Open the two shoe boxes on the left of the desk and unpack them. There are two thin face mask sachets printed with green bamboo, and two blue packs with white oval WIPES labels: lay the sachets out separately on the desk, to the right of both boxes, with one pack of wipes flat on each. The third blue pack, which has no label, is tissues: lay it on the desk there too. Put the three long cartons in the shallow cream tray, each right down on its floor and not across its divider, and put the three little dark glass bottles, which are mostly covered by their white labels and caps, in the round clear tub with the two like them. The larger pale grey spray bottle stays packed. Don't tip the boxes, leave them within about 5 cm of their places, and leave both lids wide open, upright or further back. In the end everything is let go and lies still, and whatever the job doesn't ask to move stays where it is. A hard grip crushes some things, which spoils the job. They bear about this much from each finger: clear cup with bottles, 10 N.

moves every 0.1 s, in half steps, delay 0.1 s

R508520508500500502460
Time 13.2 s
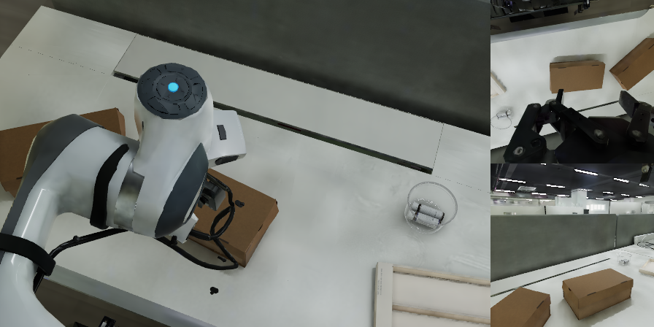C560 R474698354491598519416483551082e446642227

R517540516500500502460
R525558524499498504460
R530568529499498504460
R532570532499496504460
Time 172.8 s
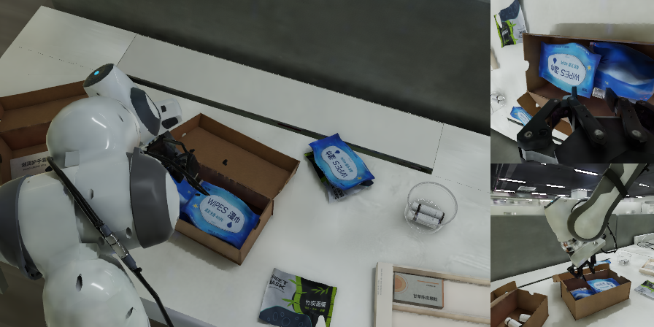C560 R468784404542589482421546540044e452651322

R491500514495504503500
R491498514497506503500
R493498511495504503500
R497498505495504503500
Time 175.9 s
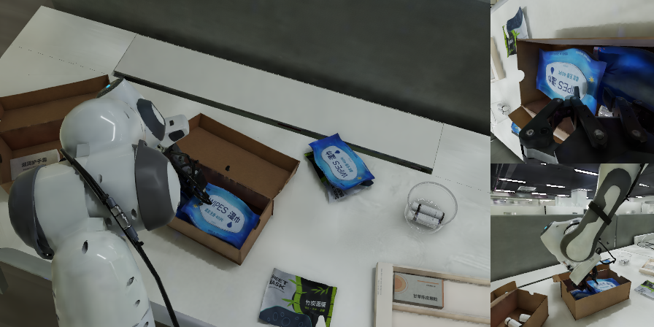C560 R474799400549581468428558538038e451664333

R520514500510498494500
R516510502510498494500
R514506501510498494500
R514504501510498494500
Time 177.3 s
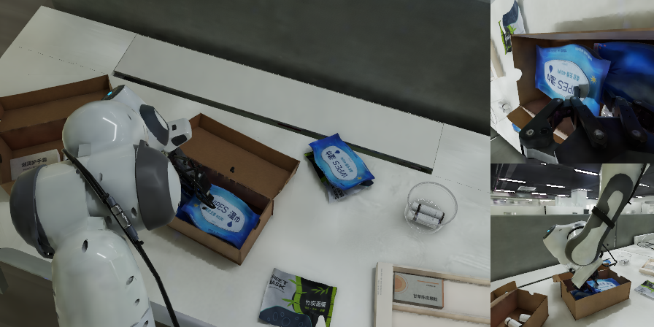C560 R477801400551581471429558540038e451664333

R501498496
R501498496
R501498496
hold
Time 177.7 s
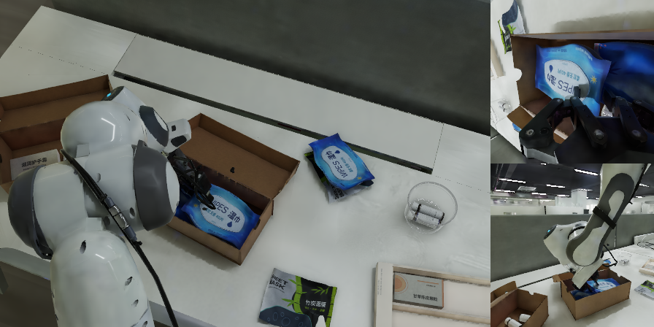C560 R477801400551581472429558540038e451664333

hold
R500498498498500500462
R500498498498500500462
R500498500500500500465
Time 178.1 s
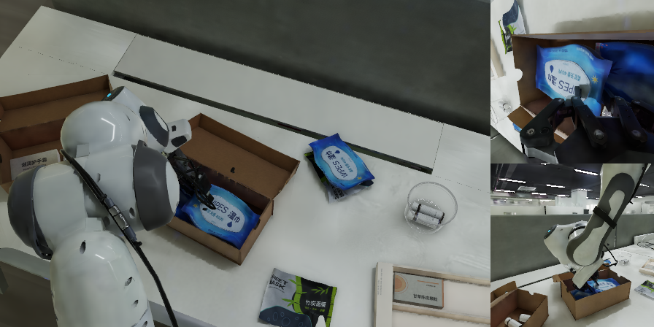C560 R477801400551581472429558540030e451663333

R500500498498500500470
R500500500498500500474
R500500500498500500474
R500500500498500500474
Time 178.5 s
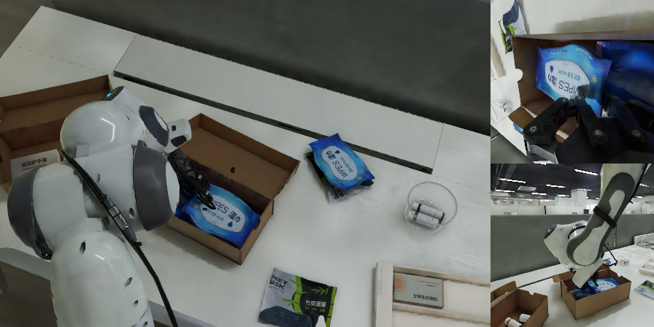C560 R477800400552581472429559540025e451663333

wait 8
R498486502
R495470505
R490456506
R488442510
R487428511
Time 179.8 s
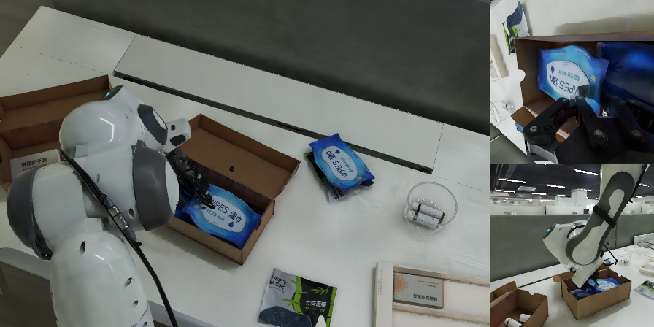C560 R477798400552580470430560539024e451662332

R487420511
R485412511
R484410509
R482408508
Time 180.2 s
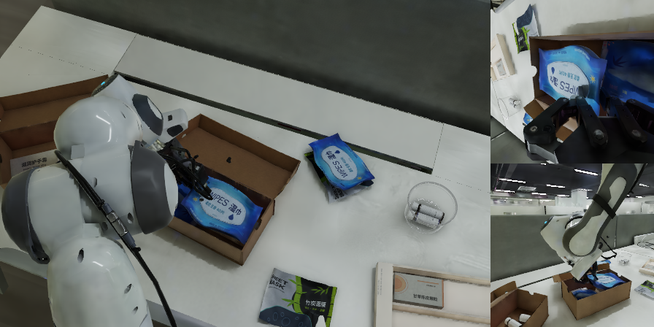C560 R477790401553579470431561539024e451659330

R480408506503500507490
R481430504503500507490
R484454500503500507490
R484472498501500506490
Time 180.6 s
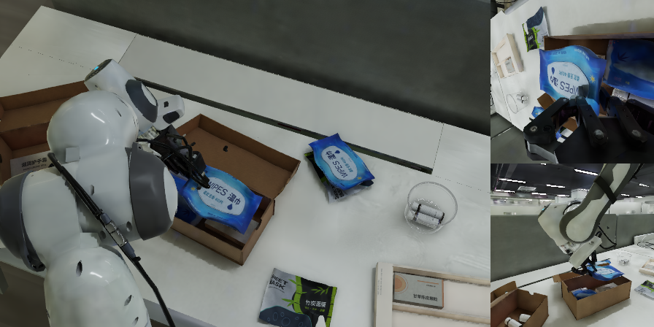C560 R476780402554579471431561540024e451655326

R486484497501500506490
R486486497501500506490
R486486499501500506490
R488486499501500506490
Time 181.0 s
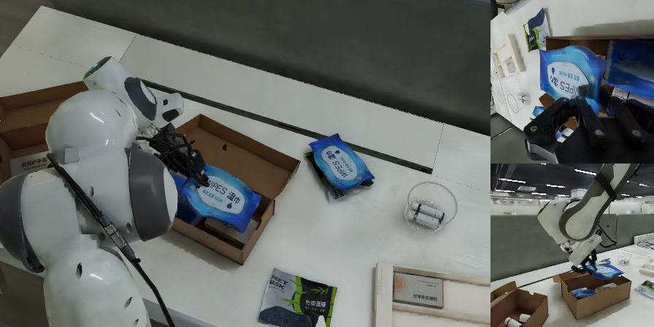C560 R475779402553580471431560539024e451654325

R492488500
R496492499
R499496496
R501500494
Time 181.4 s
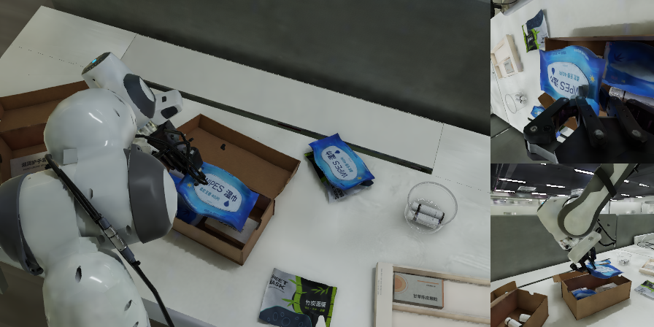C560 R474777402551581471429559540024e452653324

R501502496
hold
hold
hold
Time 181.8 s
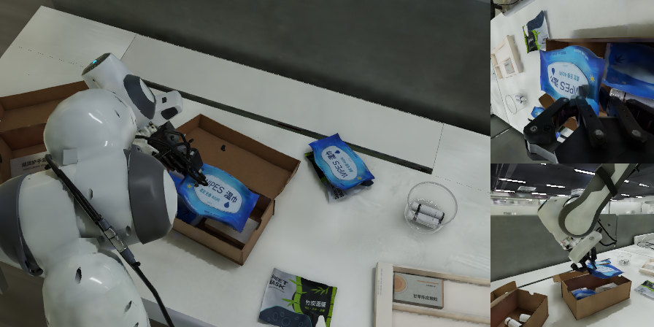C560 R474777401551581471429559539023e452653324

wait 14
R497484503
R495466505
R490460508
R486460507
R487482505
R491502502
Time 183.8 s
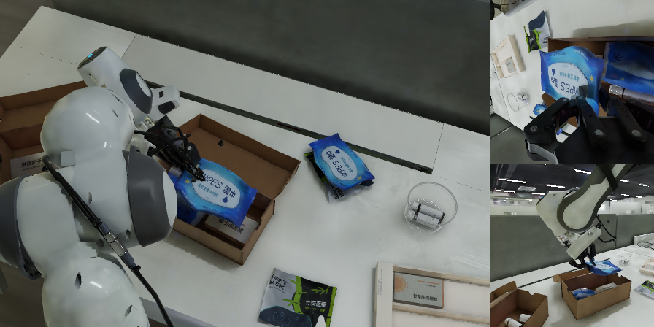C560 R472773403551581472429558540023e452652322

R496516501
R498522502
R498528502
R497530503
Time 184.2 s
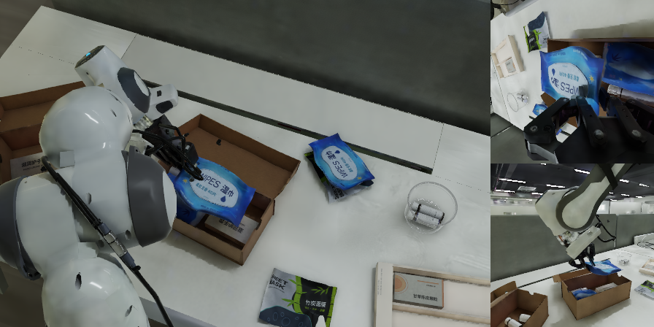C560 R472774402551581472429558540023e452652323

R497532505
R498528508
R498522510
R497518512
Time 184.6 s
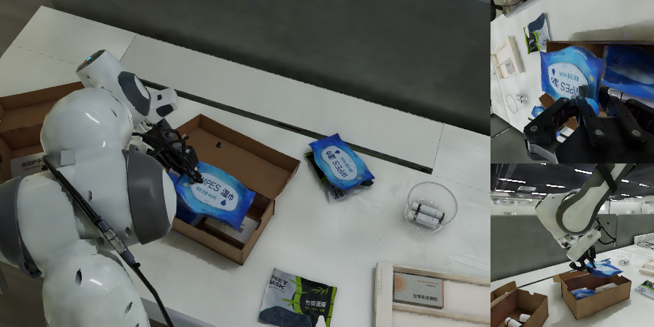C560 R472776401551581470429559539023e451653324

R497514514
R497514514
R497514514
R497514512
R498510510
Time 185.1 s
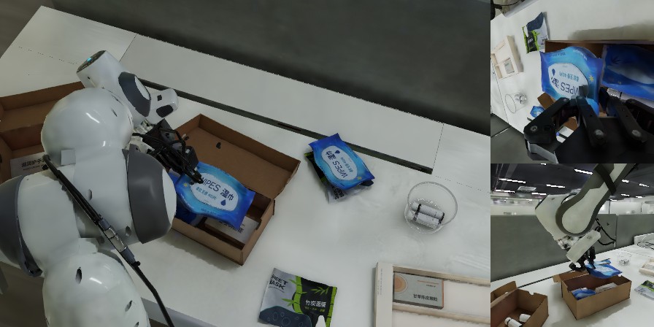C560 R472777402551581471429559539023e451653324

R499506506
hold
hold
hold
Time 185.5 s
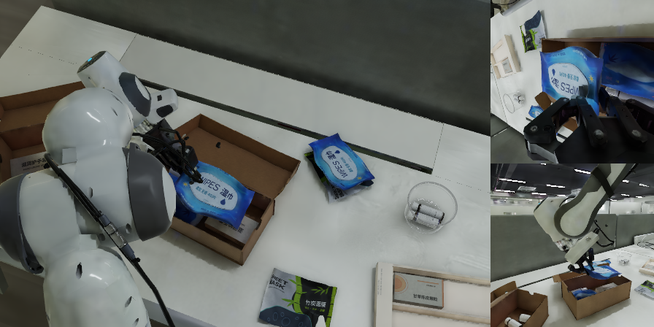C560 R471778403551581471429559539023e451654325

R502496498
R503496497
R503496497
R503498497
R501498496
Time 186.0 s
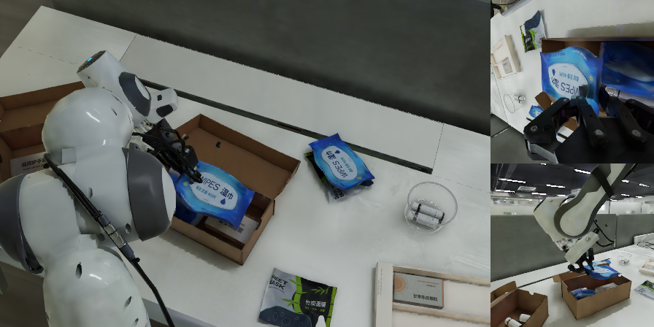C560 R472778403551581471429559540023e451654325

R501498496
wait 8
R515496479500496498490
R530494460500492498490
R543492444503488497490
R553488438503484495490
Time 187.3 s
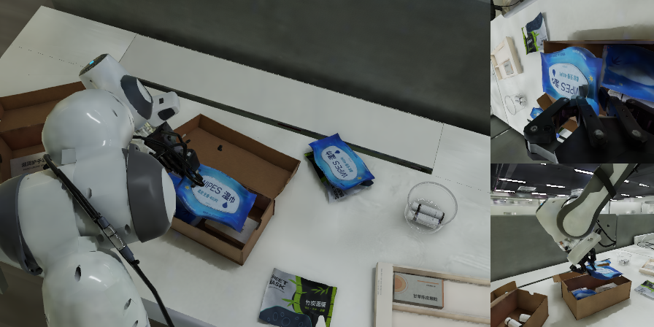C560 R474778399552580471429559539023e452652323

R556486435503482495490
R556484435505482495490
R553486436505482495490
R553486436505482495490
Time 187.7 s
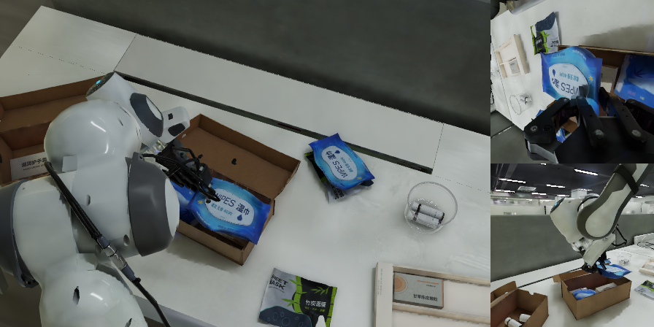C560 R482778390555579474429561534023e454646317

R553488436505482495490
R553488438505484497490
R553490438505484497490
R554490440507484497490
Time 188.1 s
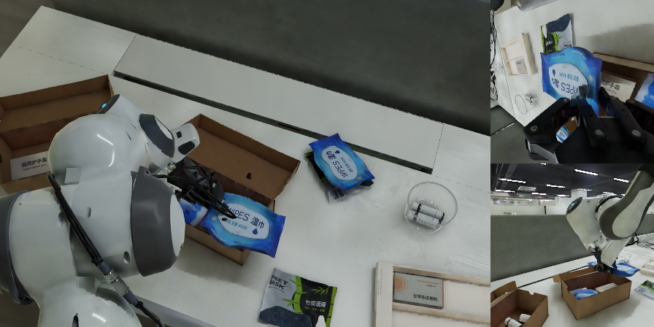C560 R489777380558578477428563530023e456641310

R554490440507484497490
R552490440507484497490
R552490442505484497490
R552490442505484497490
